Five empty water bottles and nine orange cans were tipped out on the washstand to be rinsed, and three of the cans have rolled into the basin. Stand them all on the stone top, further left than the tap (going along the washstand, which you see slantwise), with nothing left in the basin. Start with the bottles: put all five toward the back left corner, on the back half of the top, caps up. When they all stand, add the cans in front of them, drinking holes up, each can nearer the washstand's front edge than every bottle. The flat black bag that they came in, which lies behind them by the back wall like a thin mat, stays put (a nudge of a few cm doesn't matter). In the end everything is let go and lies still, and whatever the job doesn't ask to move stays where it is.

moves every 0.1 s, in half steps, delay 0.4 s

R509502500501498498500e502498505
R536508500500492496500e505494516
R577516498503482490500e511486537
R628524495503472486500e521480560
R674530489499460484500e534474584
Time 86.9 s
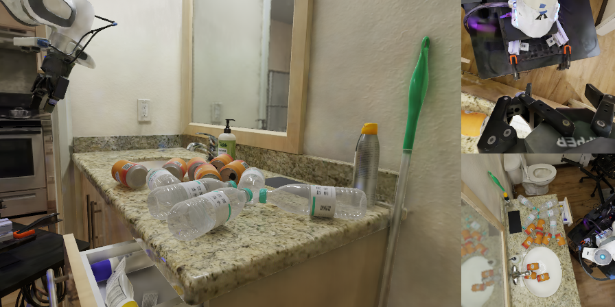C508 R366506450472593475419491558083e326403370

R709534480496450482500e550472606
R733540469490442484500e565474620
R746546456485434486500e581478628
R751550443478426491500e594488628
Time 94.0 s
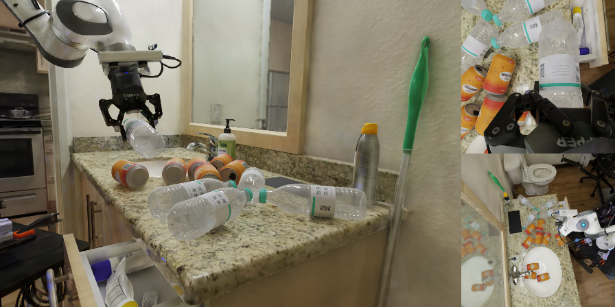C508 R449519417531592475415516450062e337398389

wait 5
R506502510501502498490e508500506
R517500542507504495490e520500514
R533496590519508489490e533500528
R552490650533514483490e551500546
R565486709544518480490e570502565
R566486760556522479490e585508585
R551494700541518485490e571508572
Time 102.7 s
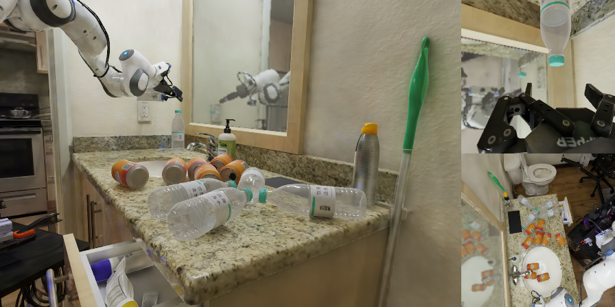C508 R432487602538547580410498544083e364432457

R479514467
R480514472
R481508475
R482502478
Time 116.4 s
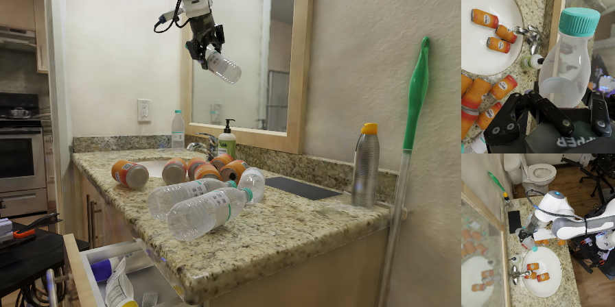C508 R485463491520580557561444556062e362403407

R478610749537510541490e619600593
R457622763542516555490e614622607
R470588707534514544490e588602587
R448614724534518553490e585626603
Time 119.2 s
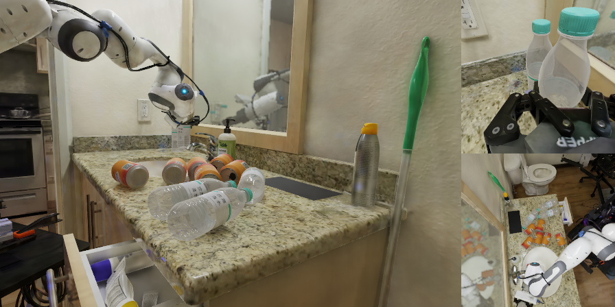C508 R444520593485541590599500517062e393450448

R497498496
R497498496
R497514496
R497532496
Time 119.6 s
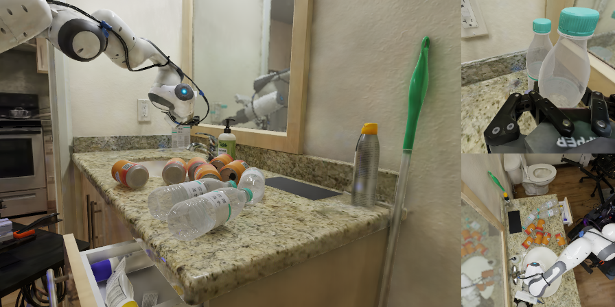C508 R444520593485541590599499517062e393451448

R496540498
R496548498
R497542501
R499534502
R503524504
R504518504
R504512504
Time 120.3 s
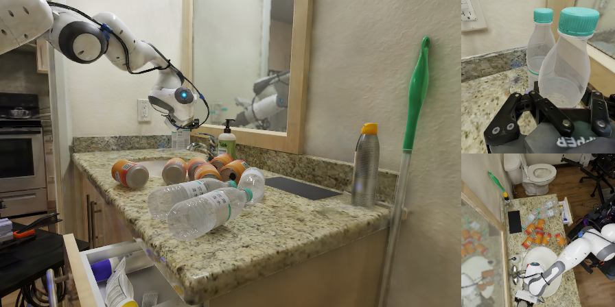C508 R444525593484542590598499518062e393452448

R506508505
R506506505
R506506505
R506506505
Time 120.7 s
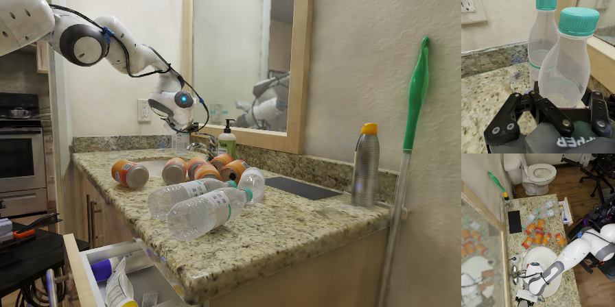C508 R443528592484542589598500518062e393453449

R506506505
R506506505502500501516
R504504506502500501516
R500504504502500501516
R498502504502500501511
R500488491
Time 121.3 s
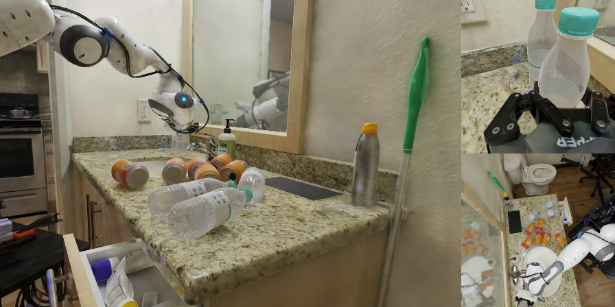C508 R444528592484542589598500518062e393454449

R504472479
R509446455500498496505
R511424434497494492505
R504408421496488480500
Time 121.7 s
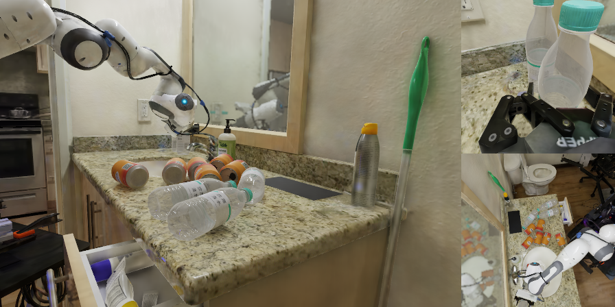C508 R444529593484541590598500518078e394455449

R493400416494480472500
R483402413490476466500
R477410412488474462500
R476416410485472459500
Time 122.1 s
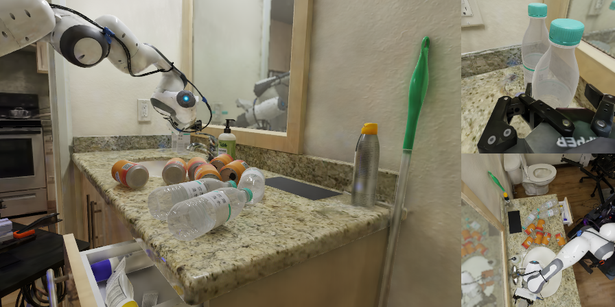C508 R448524591485539591598496517083e394452447

R479422409485472459500
R481428408485474459500
R483434409486476462500
R482460424487482473500
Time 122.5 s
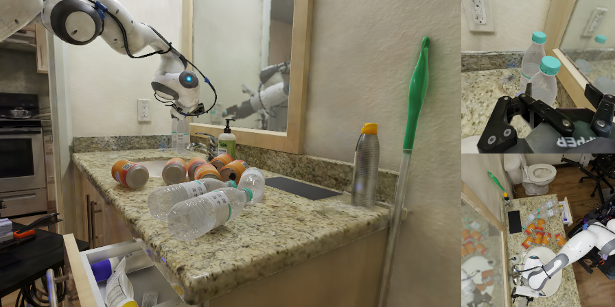C508 R450507584485541590595479525083e393441440

R480486438486488484500
R478506451486492493500
R479516458488494496500
R481516461489494499500
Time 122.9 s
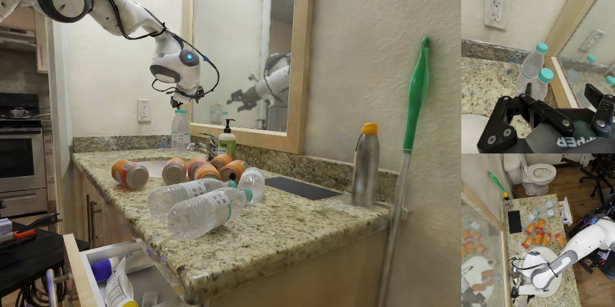C508 R451494578484545588585461535083e390432435

R483512462489496499500
R486508466491496500500
R486504475493498501500
R488504485
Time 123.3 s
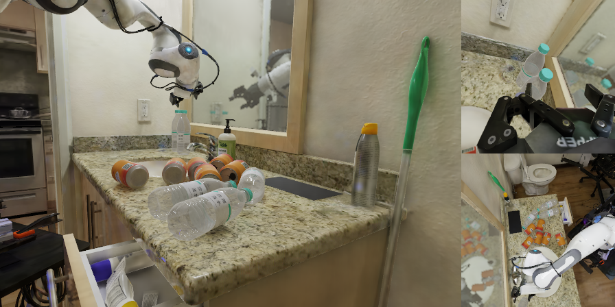C508 R450492575484547587583458538083e388428433

R491504496
R496504503
R500502504
R504502506
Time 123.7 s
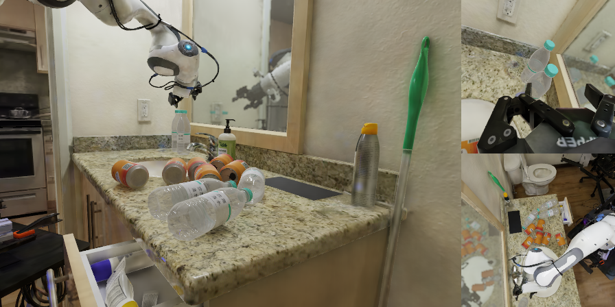C508 R449493571483550585581459541083e387426432

R504500506
R505500507
R505500507
R505500507
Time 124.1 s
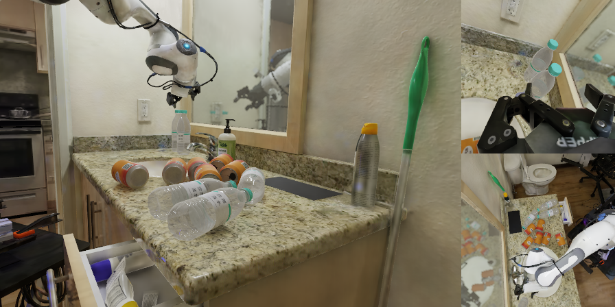C508 R448494570482552584581460542083e386425431

R505500507
R505500507
R507500504502498496500e505506503
R518502496500494491500e507506499
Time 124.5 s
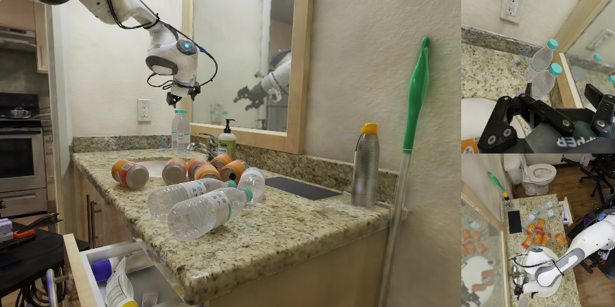C508 R448494570482552584582460542083e386425431

R533506479499488479500e513508493
R552510459498480468500e522510484
R568516436497470458500e529512474
R584522413497460449500e535514466
R597530392494452441500e539516457
R608536371489446436500e542518452
R613544351487440433500e543518446
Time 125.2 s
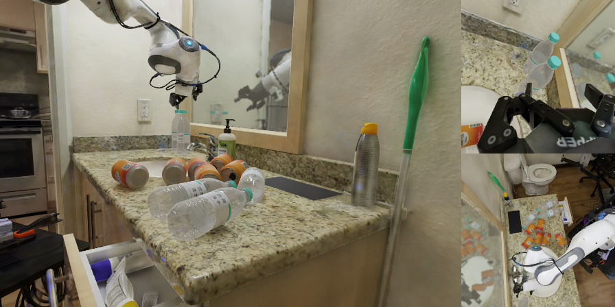C508 R451495567483555582577455545083e386425430

R617548330483434431500e543520441
R618552311478428433500e541520436
R615554289474424436500e540522430
R612554272472420441500e537522427
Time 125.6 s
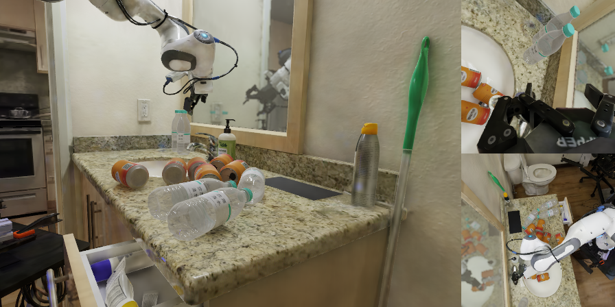C508 R467501547484567573547440565083e391426423

R608554254468418448500e533522425
R601552242464418455500e531522424
R591546235463420463500e527522424
R578540233461422471500e522522426
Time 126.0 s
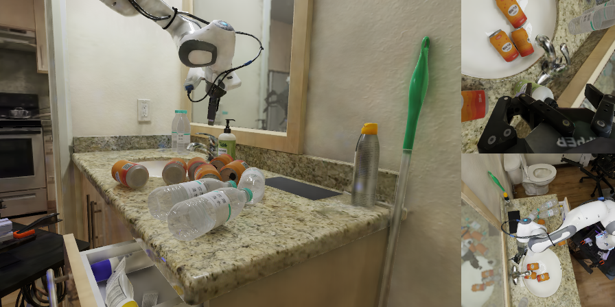C508 R486510515488583555502445583083e397428414

R563532236461426480500e518520428
R552524246462430487500e514520433
R539514262465436494500e511518438
R529508286469442500500e508518444
